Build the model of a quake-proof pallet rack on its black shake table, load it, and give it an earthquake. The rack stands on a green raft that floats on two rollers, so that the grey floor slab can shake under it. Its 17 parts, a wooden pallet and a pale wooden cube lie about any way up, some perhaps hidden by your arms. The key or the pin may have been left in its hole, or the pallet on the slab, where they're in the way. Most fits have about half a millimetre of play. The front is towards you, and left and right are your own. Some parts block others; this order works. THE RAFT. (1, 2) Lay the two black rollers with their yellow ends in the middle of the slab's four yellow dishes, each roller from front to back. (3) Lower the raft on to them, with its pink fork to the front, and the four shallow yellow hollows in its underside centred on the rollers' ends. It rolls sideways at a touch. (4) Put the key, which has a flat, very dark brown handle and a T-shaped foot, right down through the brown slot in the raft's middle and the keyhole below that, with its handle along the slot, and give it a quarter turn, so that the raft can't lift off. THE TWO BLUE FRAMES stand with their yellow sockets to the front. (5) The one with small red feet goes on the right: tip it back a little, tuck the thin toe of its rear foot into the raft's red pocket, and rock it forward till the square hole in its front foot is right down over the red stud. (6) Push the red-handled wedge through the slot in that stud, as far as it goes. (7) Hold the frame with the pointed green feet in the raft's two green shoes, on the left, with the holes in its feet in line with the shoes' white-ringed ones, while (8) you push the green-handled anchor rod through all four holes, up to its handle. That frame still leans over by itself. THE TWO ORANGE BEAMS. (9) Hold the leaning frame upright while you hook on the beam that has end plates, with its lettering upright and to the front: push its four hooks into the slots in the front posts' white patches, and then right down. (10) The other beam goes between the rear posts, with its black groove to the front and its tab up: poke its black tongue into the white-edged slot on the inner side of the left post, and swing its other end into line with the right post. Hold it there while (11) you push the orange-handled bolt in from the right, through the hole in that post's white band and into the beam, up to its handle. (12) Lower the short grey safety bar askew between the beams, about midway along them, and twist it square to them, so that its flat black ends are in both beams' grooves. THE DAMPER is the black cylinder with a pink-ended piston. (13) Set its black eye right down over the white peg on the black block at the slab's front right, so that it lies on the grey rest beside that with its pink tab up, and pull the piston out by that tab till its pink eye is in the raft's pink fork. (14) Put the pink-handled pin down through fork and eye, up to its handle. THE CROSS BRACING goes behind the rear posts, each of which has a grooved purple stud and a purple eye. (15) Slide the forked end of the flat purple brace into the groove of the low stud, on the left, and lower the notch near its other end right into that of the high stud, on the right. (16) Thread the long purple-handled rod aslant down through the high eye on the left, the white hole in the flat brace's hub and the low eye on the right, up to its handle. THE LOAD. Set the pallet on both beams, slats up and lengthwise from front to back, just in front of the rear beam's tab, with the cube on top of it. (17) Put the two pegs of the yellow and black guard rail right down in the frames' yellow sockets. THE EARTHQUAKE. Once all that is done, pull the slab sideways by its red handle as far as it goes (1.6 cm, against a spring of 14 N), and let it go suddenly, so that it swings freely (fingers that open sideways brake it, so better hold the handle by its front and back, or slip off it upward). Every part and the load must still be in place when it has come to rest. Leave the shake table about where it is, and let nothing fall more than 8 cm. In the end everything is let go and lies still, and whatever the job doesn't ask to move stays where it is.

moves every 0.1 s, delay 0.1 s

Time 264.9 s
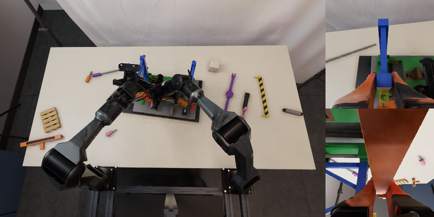C570 R475709339435576511483500402016 L468690351509573568599500487018

hold
hold
hold
hold
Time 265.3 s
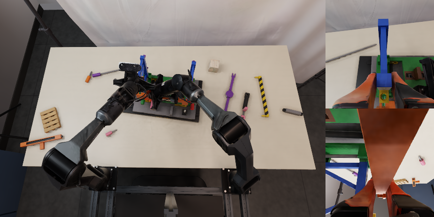C570 R475709339435576511483500402016 L468690351508573568599501488018

R501500503501499500490
R503499506
R505499509
R505499510
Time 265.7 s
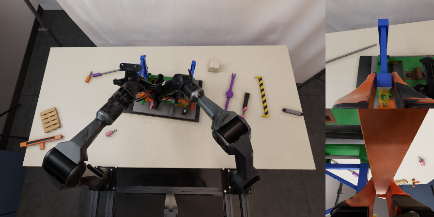C570 R475710340436576511483500401016 L468690351507573568599502487018

R504497510
R503497510
R501496507
R500497504
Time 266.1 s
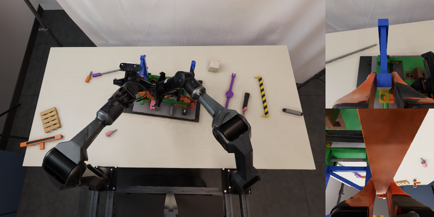C570 R477710343436576511483500401016 L468690351507573568599502487018

R498497502
R498497502
R498497502
R498497502
R498497501
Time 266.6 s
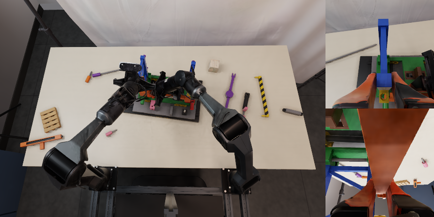C570 R477710343436576511483500401016 L468690351507573568599502487018

R499498501
hold
hold
hold
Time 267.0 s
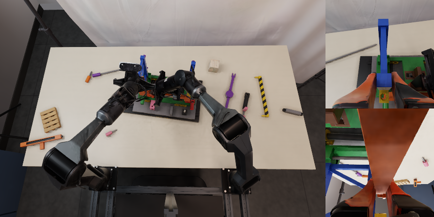C570 R477709343435575511483501401016 L468690351507573568599502487018

hold
R499500500
R498500500
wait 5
R499500499
R498500498
R499500499
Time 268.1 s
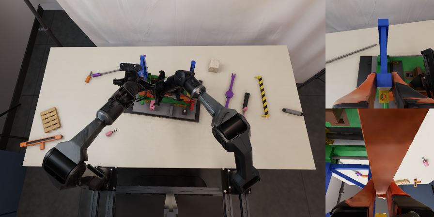C570 R477709344435575511484501401016 L468690351507573568599502487018

R499500499
hold
hold
R501500500
R501500501
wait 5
R501501502
R502501503500500499490
R502501504
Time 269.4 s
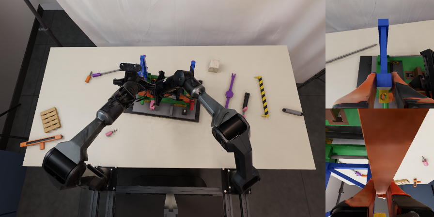C570 R476709343435575511484501401016 L468690351507573568599502487018

R502501505
R503501505
R503502506
R502501506
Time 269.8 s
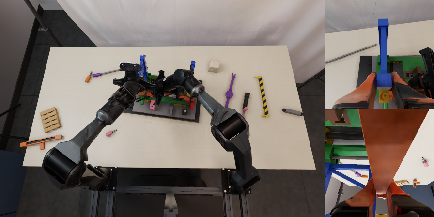C570 R476710344436576510484500401016 L468690351507573568599502487018

R502499506
R502499505
R502499504
R502499504
